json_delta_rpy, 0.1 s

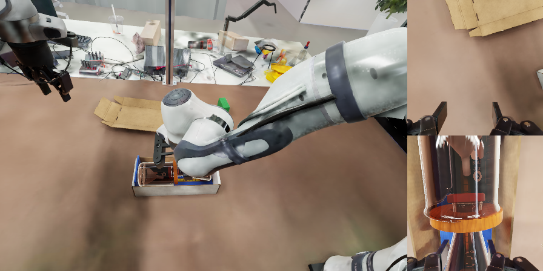R 369 -64 69, 1 -15 -99, 100 -1 1, 53. L 515 341 281, 0 0 -100, -41 -91 0, 64. Camera 3 2 717, 63 -16 -76, -9 -99 13

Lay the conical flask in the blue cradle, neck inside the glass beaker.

{"right": {"position": {"x": -0.1, "y": 1.5, "z": -2.3}, "rotation": {"roll": 2.0, "pitch": 0.0, "yaw": 0.0}, "grip": 0.16}, "left": {"grip": 0.74}}
